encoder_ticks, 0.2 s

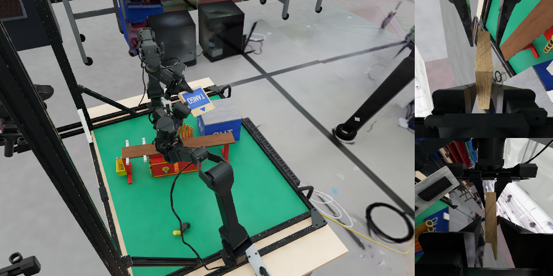R joints 16 110 72 55 62 -78, 20 46 308, 73 67 13, 21 -41 89, 33. L joints -10 76 77 -42 -47 -115, 64 102 324, 63 -64 -44, -22 41 -89, 20. Camera -272 -810 1052, 29 64 -71, 91 -41 0
2225,3302,2863,2673,2753,1156,33,1939,2913,2926,1568,1510,743,20

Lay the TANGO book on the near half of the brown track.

2202,3314,2889,2653,2730,1165,29,1939,2913,2926,1568,1510,743,0
